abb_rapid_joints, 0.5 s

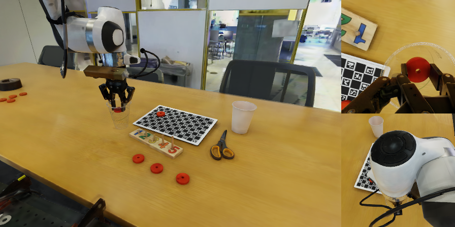R joints -1 26 10 -120 -6 146 4, 573 102 85, -2 3 -100, -17 99 3, 37. Camera -3 -359 407, 83 34 -44, 38 -92 0
MoveAbsJ [-0.9,26.4,10.0,-119.6,-6.2,145.7,3.6], vmax, fine, tool0;
g_MoveTo 36.9;

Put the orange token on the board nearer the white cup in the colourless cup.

MoveAbsJ [0.1,26.5,9.0,-120.0,-8.6,146.6,6.0], vmax, fine, tool0;
g_MoveTo 0.0;
